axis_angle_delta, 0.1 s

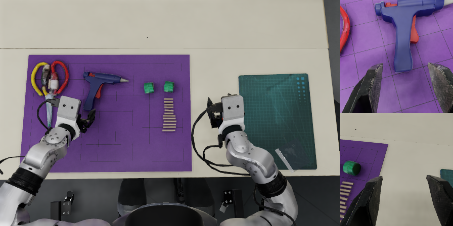R 322 -147 116, 85 15 -51, 17 -99 0, 48. L 310 227 49, 67 -19 -72, -26 -96 1, 50. Camera 149 1 864, 18 -2 -98, -1 -100 2

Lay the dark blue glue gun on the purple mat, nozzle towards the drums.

right rotation: 0.40 -0.50 0.77 0.1; gripper: 4.9
left position: -0.9 0.1 1.7; rotation: -0.37 -0.44 0.81 0.9; gripper: 5.0
